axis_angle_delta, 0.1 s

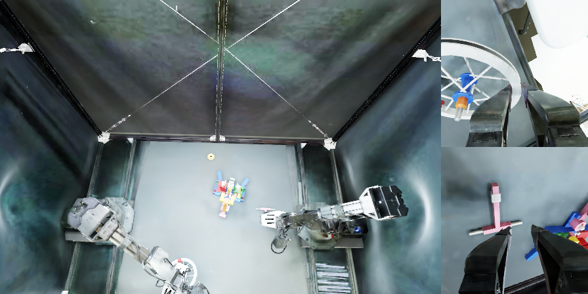R 28 -222 65, 19 34 -92, -9 94 33, 21. L -269 154 87, -27 4 -96, -90 34 27, 10. Camera -202 5 1269, 43 -2 -90, 2 -100 3

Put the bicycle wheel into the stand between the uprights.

right position: -0.9 1.0 0.1; rotation: 0.91 0.26 0.33 10.4; gripper: 2.2
left position: 1.5 -0.9 2.1; rotation: -0.45 -0.31 -0.84 10.1; gripper: 0.0
